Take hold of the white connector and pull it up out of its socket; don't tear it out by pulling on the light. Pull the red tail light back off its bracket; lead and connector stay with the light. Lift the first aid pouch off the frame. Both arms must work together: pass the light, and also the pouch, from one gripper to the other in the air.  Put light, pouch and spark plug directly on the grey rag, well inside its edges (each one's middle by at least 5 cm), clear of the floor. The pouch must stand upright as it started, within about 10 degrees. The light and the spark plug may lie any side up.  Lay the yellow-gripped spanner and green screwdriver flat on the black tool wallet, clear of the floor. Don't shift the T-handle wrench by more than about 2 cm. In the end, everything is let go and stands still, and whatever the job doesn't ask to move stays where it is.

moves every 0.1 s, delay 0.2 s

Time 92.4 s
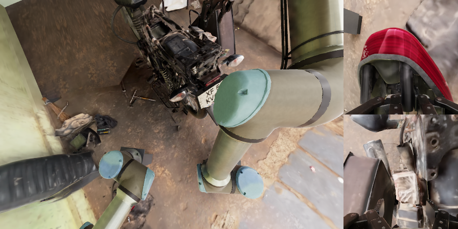C570 R544598403497600508407500464070 L384771143497584554510554417020

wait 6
R498504500500497500500 L500509500
R497509500500493500500 L500518500
R494520499500487500500 L500524500
R493527499500485500500 L500523500
R494526499500489500500 L500517500
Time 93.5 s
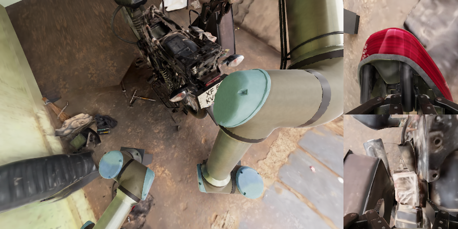C570 R543602403496600508410500457070 L385776143497584554510554417020

R497521499500496500500 L499510500
R499512499 L499504500500499500523
R500507499 L499502500500499500523
R500501500501499500460 L500501500500499500523
